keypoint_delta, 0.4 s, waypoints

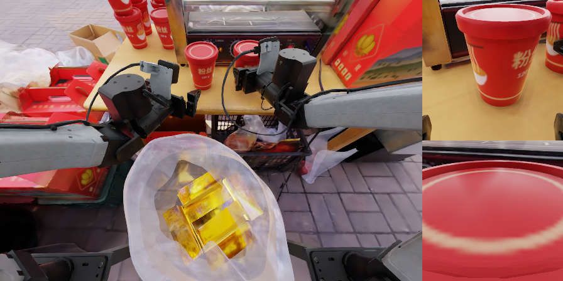R 121 284 435, -32 17 93, 94 0 33, 85. L -82 286 341, 41 17 89, 91 0 -42, 98. Camera 344, 1 87 49, 100 -1 0

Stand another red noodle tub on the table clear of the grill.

R503482495504496502496496498 L500501500500498499501499500
